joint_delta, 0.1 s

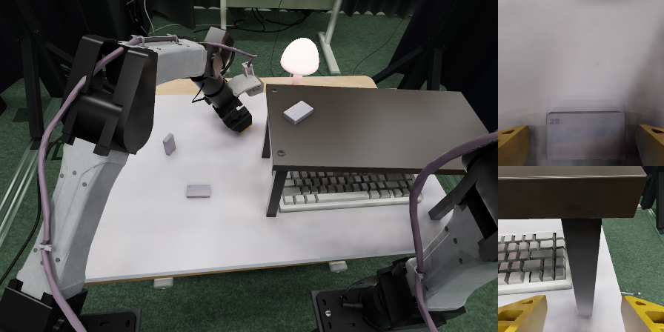R joints -96 78 36 -49 -65 -91, 132 -451 123, 91 -9 -41, -9 -100 0, 50. L joints -27 145 120 -41 19 36, 492 -53 13, 19 -45 -87, -92 -40 0, 71. Camera -86 13 558, 60 -12 -79, -11 -99 6

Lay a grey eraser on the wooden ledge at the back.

R500499499504502501499 L501497498500500497497
